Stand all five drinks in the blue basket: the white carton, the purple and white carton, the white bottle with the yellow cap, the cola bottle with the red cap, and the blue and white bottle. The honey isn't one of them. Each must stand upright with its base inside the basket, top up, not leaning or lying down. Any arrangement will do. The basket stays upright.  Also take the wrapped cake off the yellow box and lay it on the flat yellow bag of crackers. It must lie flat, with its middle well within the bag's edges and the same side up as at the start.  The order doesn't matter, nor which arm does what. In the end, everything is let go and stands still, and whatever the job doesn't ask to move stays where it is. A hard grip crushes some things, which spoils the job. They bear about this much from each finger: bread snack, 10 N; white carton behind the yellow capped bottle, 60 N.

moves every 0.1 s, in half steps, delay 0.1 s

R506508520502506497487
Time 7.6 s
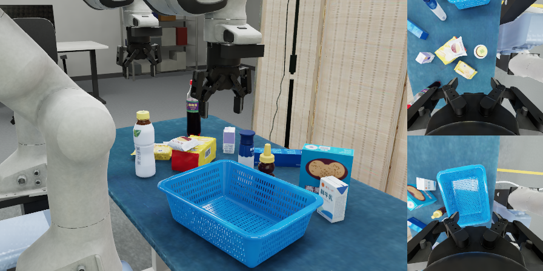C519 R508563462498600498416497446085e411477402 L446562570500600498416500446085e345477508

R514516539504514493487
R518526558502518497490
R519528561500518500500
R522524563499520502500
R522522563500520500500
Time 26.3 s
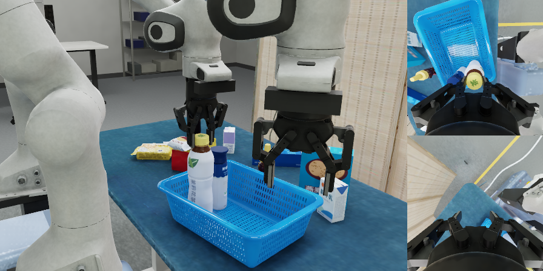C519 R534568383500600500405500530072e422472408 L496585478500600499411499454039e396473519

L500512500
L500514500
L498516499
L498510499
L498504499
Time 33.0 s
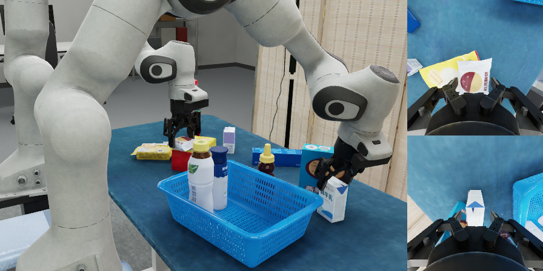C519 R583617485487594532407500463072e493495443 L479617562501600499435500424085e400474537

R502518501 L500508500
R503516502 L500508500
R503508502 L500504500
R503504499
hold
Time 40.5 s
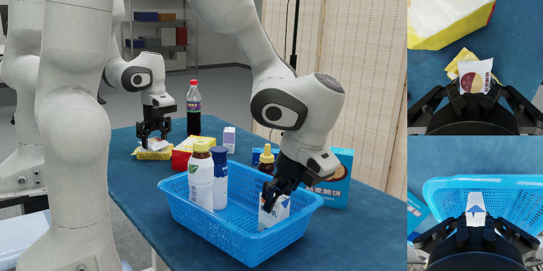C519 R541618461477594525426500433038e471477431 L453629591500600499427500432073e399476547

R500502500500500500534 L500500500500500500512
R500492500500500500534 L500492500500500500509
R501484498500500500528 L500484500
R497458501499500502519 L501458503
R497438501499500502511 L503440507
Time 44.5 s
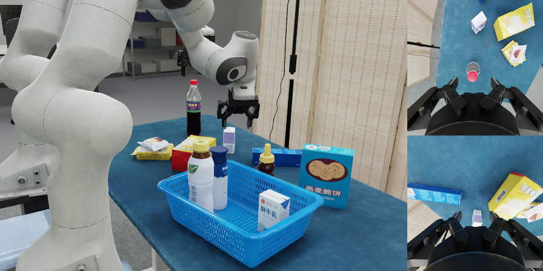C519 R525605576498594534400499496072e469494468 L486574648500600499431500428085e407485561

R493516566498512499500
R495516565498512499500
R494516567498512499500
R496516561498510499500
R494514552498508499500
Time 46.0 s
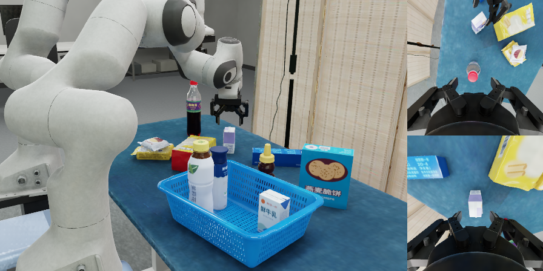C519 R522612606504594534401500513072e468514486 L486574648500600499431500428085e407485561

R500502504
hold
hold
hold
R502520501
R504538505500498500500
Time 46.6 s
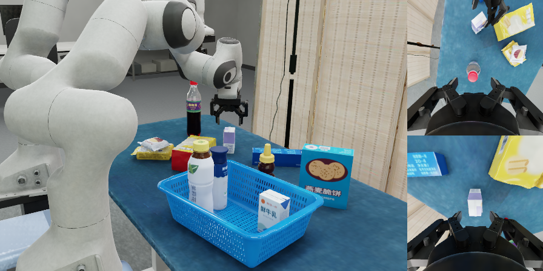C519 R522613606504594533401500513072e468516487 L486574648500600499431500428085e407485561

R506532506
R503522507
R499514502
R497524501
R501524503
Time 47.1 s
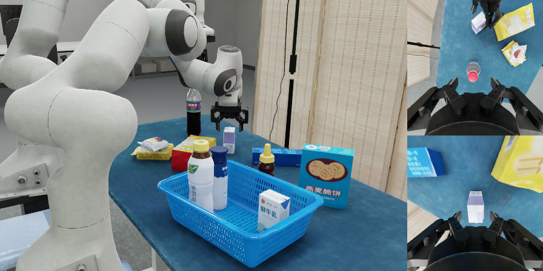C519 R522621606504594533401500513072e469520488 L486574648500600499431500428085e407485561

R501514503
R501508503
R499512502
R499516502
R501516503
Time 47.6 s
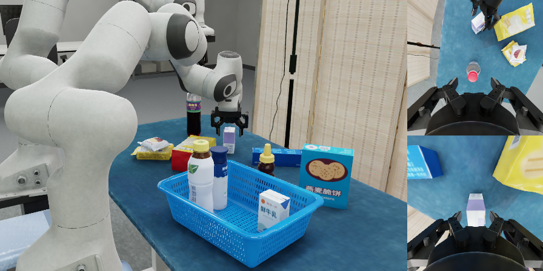C519 R522624606504594533401500513072e469522489 L486574648500600499431500428085e407485561

R501506503
hold
hold
hold
hold
R499500502500500500460
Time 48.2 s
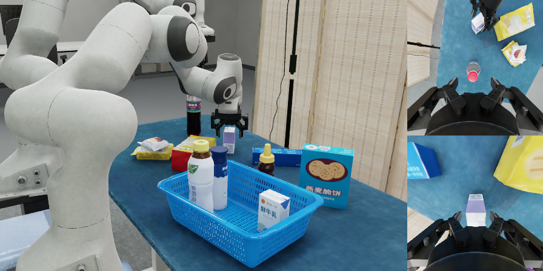C519 R523625607504594534401500512072e469523490 L486574648500600499431500428085e407485561

R500500500500500500460
R500500500500500500460
R500500500500500500460
R500500500500500500460
R500498500500500500460
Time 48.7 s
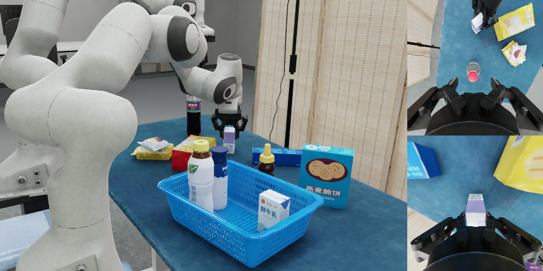C519 R523625607504594534401500512037e469522489 L486574648500600499431500428085e407485561

R500480500500500500463
R499460497500500500463
R498442480500496500463
R497438463497492501490
R496450446499490502490
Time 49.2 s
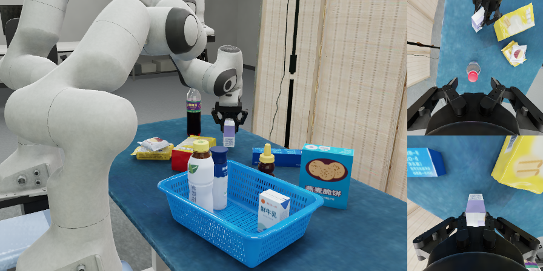C519 R522615603503594533400500509037e469515486 L486574648500600499431500428085e407485561

R493456442500488500490
R494462438501488498490
R493460439500488500490
R493460439502486501490
R495464436502486501490
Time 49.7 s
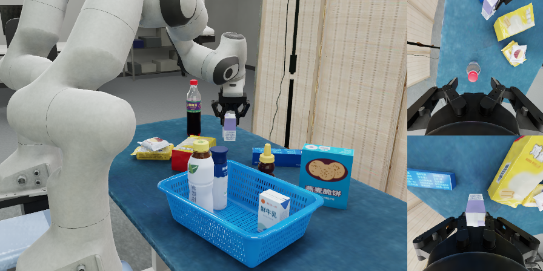C519 R521605588499594533400500497037e468499475 L486574648500600499431500428085e407485561

R493468435500486500490
R492470436500486500490
R490470435502486501490
R492474432502486501490
R493474430500486500490
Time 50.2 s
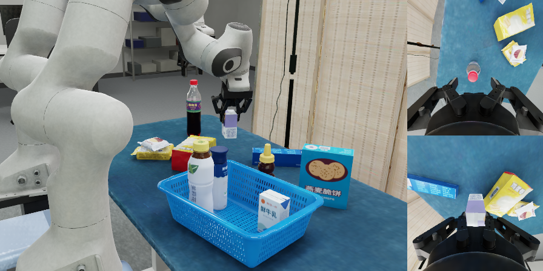C519 R520598571495594533401500484037e466488462 L486574648500600499431500428085e407485561

R493472435500486500490
R493470435500488500490
R494472433500486500490
R491472434500486500490
R490472435501486503490
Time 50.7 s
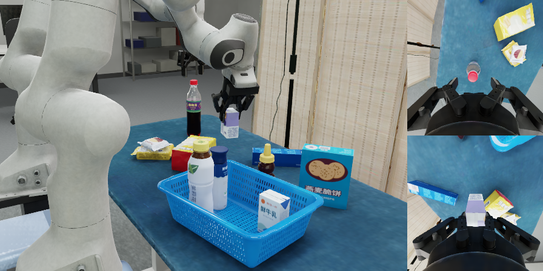C519 R518591554491594532404500471037e462479450 L486574648500600499431500428085e407485561

R491472434502486501490
R494472433502486501490
R494472433500486500490
R491472434499486502490
R493472435500486500490
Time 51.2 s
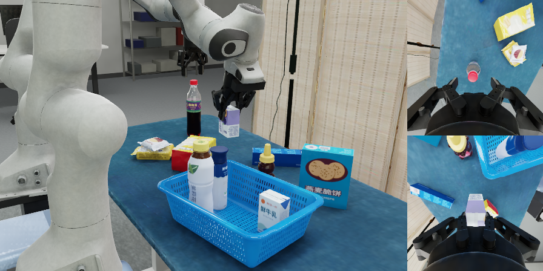C519 R517584536486594530409500458037e455474438 L486574648500600499431500428085e407485561

R494472433500486500490
R494472433500488500490
R494472433500486500490
R494474433500486500490
R492472432500486500490
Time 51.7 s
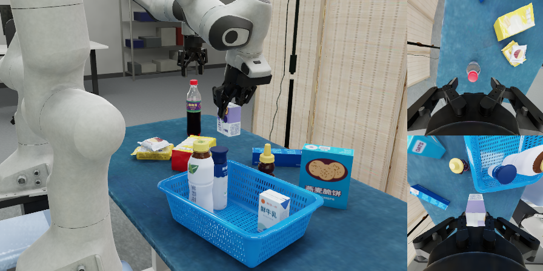C519 R515578519482594528415500447037e447471428 L486574648500600499431500428085e407485561

R494472433500486500490
R492472432500486500490
R494474433500486500490
R494472433500486500490
R494472433500486500490
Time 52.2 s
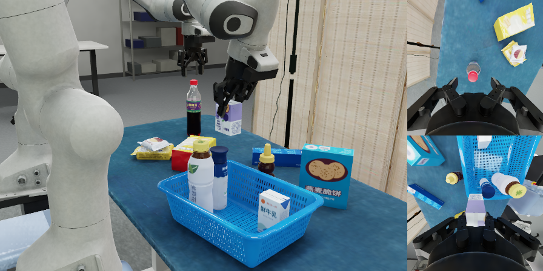C519 R514571502478594526424500436037e439470418 L486574648500600499431500428085e407485561

R494472433500486500490
R493474430499486502490
R492474432499488502490
R494474433500486500490
R494476433500486500490
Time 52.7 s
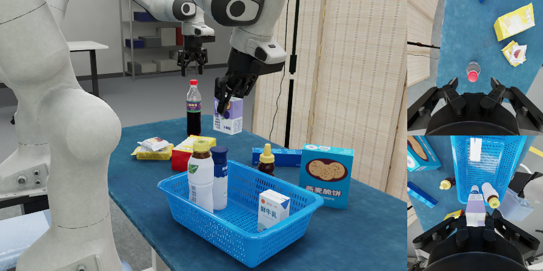C519 R513565484475594523433500426037e431471410 L486574648500600499431500428085e407485561

R492478432500486500490
R494496433500486500490
R494514433500486500490
R493538442500488500490
R497548451500490500490
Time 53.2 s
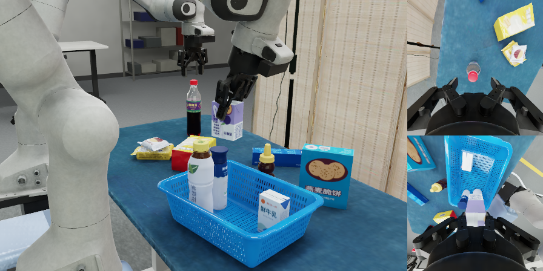C519 R511566467472594519443500418037e427472405 L486574648500600499431500428085e407485561

R496560472
R500566484
R501570491500498500490
R501564494
R501554498
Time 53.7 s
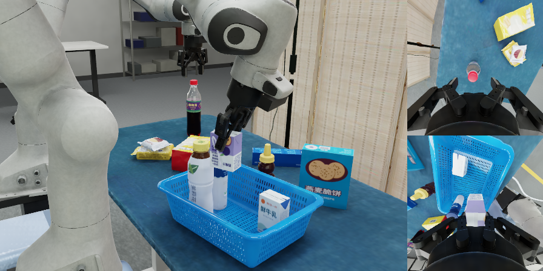C519 R510583462471594518446499416037e430471407 L486574648500600499431500428085e407485561

R502544501
R502536501
R502524501
R502520501
R501516503
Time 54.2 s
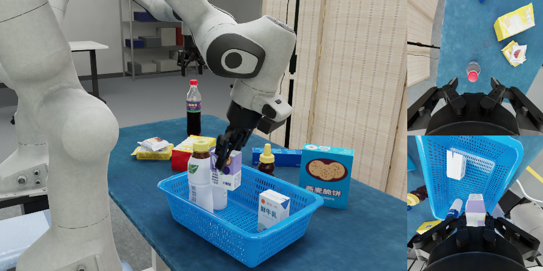C519 R511592462471594518446499416037e436470410 L486574648500600499431500428085e407485561

R502518501
R502514501
R500508500
R500510500
R499512502
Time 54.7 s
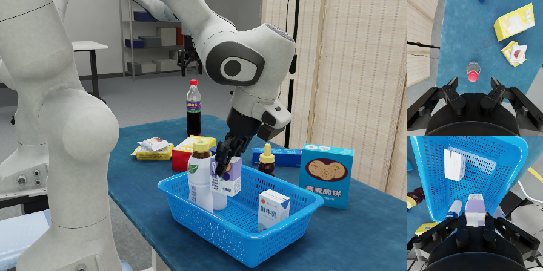C519 R511596462471594518446500416037e438470412 L486574648500600499431500428085e407485561

R502514501
R502506501
hold
hold
hold
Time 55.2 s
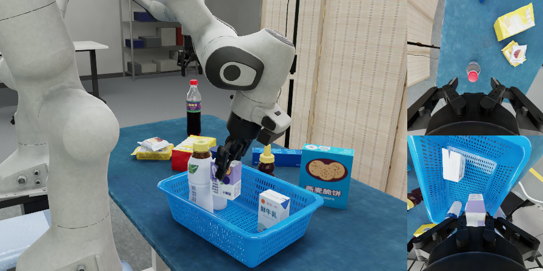C519 R511597462471594518446500416037e440470413 L486574648500600499431500428085e407485562

R499520502 L501516505500500500487
R499540502 L501532510500500500487
R500564500 L501542510500500500490
R502568501 L501538503
R502538501 L499516497
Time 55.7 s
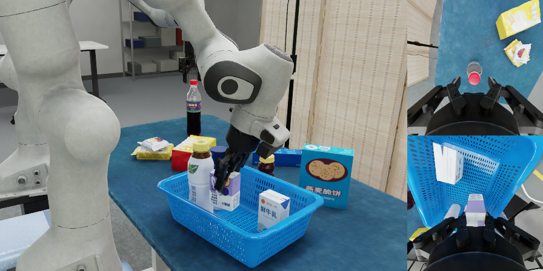C519 R510608462471594518446499416037e446470417 L486582649500600499431499428072e409487563

R502532501 L499506497
R502532501 L498502499
R500544500
R500528500 L500502500
R502514504
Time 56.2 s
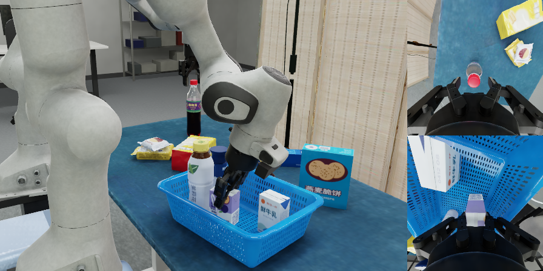C519 R510617462471594518446499416037e454471423 L486583649500600499431499428072e409487564

R502514501
R500522500
R500520500
R502512501
R502512501
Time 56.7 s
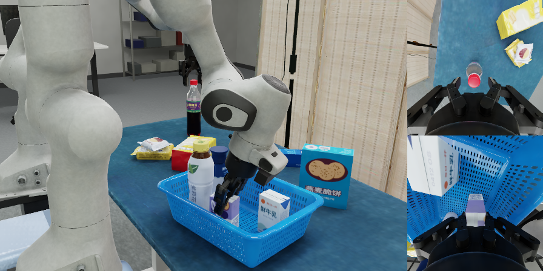C519 R510620462471594518446500416037e457472427 L486583649500600499431499428072e409487564

R502516501
R502518501
R501510503
hold
hold
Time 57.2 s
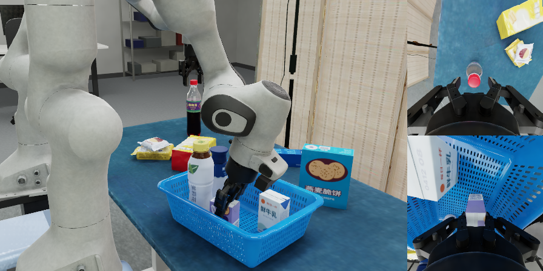C519 R511623462471594518446500416037e459473429 L486583649500600499431499428072e409487564

hold
hold
R498500499500500500535 L498500499500500500460
R498498499500500500535 L498500499500500500460
R500490500500500500535 L500500500500500500460
R500482500500500500528 L500498500500500500460
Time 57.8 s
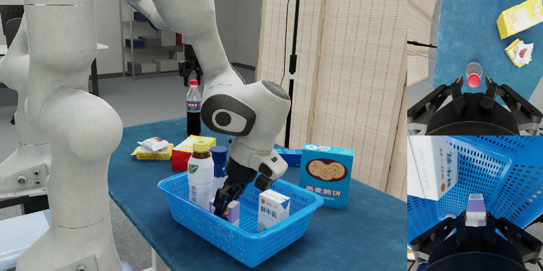C519 R511623462471594519446500416052e457472427 L486583649500600499431499428050e409487564

R498460496498500499520 L500498500500500500460
R500440493498500499511 L500498500500500500460
R502432478 L498492499500500500469
R507440465 L500486500500500500471
R511458448 L501460491500500500472
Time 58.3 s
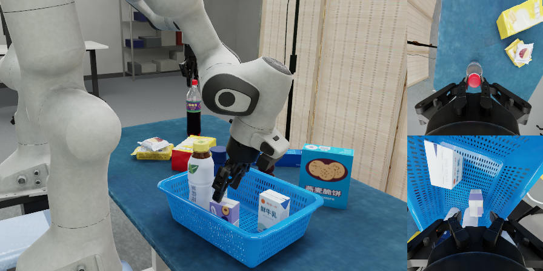C519 R512609459472594519446501416072e447470418 L486583649500600499431499428029e408486563

R514464443 L504436486500500500472
R515468437 L509436463
R516470435 L513454447
R517470438 L514470438
R517470438 L514472438
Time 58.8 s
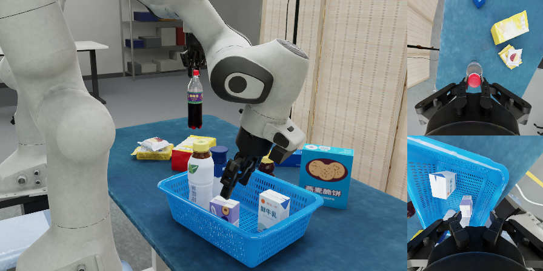C519 R516600444472594518445500416072e440470411 L489571638500600498431499428029e405482557

R517470438 L510470441
R514470438 L513476437
R514470438 L514476436
R517468438 L514474436
R517470438 L513474437503502499490
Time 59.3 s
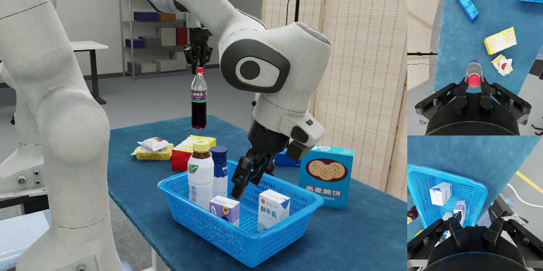C519 R521591428472594518445500416072e436470408 L493565621500600498431499428029e401477549

R517470438 L513474437
R514470438 L513476437
R515468437 L513474437
R514470438 L513476437
R517470438 L514476438
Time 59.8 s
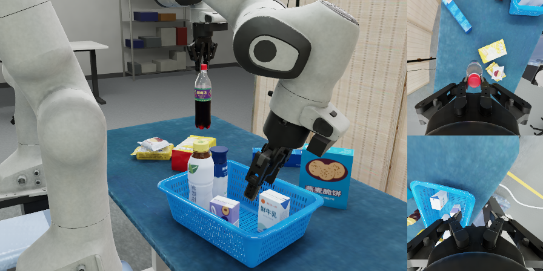C519 R525583412472594519445501416072e435471407 L497560604500600499430500429029e397474541

R517472438 L514476438
R518472436 L513476437
R517472438 L514476436
R517470438 L514476436500502500490
R517472442 L515476437
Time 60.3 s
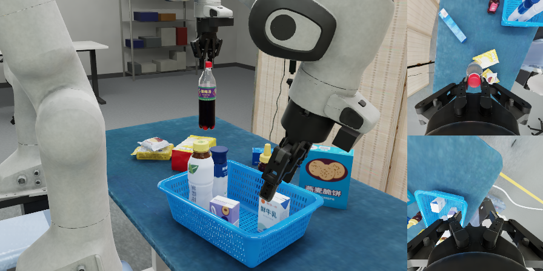C519 R530575396472594519445501416072e438471406 L501555587500600499429500429029e394472536

R516474444 L515476437
R514476446 L515478437
R512482458 L515478434
R508488472 L514476436
R505494480 L513476437
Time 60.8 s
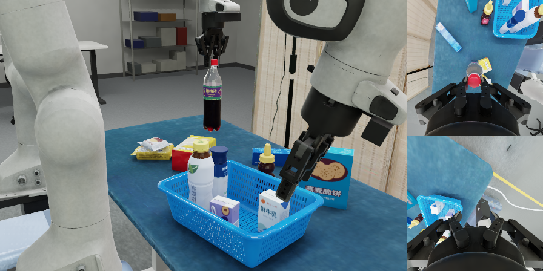C519 R533569385472594518446500416072e442471407 L505550569500600499429499430029e392472532

R504498486 L515476437
R501500491 L515476437
L515476437500502500490
L515474437
L515474437
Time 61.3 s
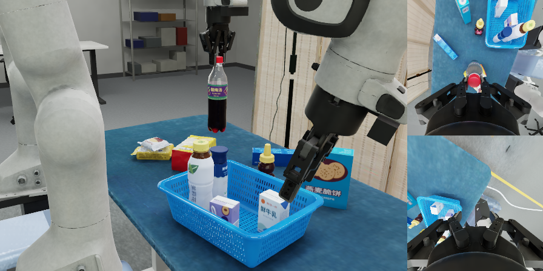C519 R533568383472594518446500416072e443471407 L508546552500600499428499430029e392471529

L518476436
L518478436
L518478436
L517476438
L517474438
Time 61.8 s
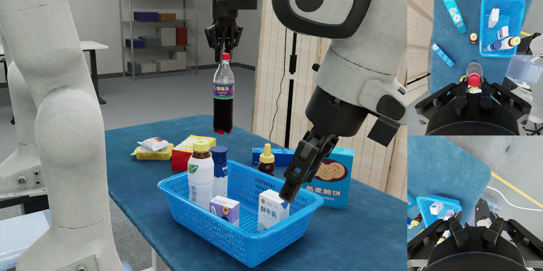C519 R533568383472594518446500416072e443471407 L512541534500600499428499430029e393472527

L519476439
L519478439503502499490
L519478439
L517476438
L519474439
